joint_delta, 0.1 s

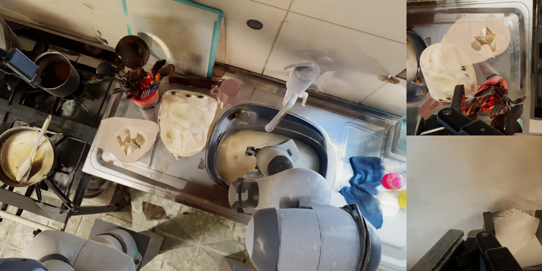R joints 16 25 -4 -152 -3 195 17, 461 -133 133, 29 6 -96, -1 100 6, 39. L joints 0 -18 28 -95 -2 68 26, 332 434 694, -10 -23 -97, 0 97 -24, 88. Camera 186 -1 1368, 22 7 -97, 30 -95 0

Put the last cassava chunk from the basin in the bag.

R513393491447503446497461
